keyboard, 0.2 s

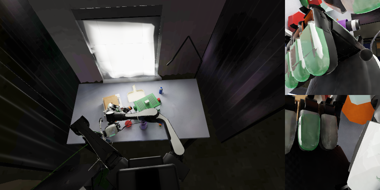R -216 1164 503, 18 94 -30, 57 -35 -74, 34, tips 48 101 70, 48 42 73, 23 73 8, 36 71 -7, 49 71 -22. L -273 1221 437, 10 90 43, 96 -20 19, 19, tips 28 -96 75, 28 -48 77, 18 -73 13, 35 -70 1, 50 -70 -13. Camera 1280, -2 86 51, 100 2 0

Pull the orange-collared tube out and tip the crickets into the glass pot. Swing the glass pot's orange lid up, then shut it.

R> d3 r11 s2 i1 q3 j1 x34 L> x19
